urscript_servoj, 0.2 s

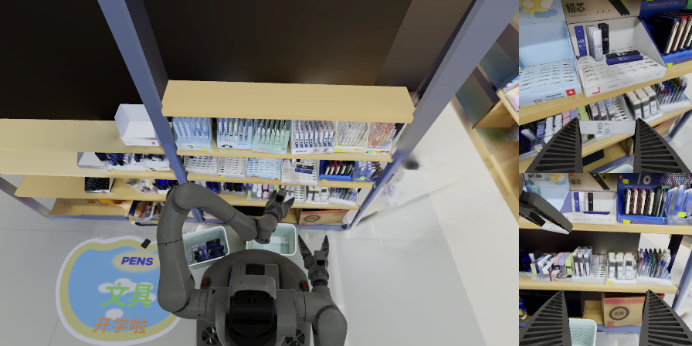R joints -128 3 9 -164 4 -17 5, 338 -270 539, 93 -2 -37, -1 -100 4, 116. L joints -69 11 126 -132 -136 -28 63, 521 -134 609, 76 -29 -58, -39 -92 -4, 84. Camera -109 -12 1783, 54 0 -84, 2 -100 1
servoj([-2.2372, 0.0565, 0.1549, -2.8571, 0.0705, -0.2909, 0.0916]) # right
rq_move(7) # right
servoj([-1.2040, 0.2006, 2.2066, -2.2992, -2.3714, -0.4903, 1.1043]) # left
rq_move(78) # left

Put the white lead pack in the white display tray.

servoj([-1.2925, -0.0020, 2.1429, -2.1630, -2.5575, -0.5930, 1.1063]) # left
rq_move(127) # left
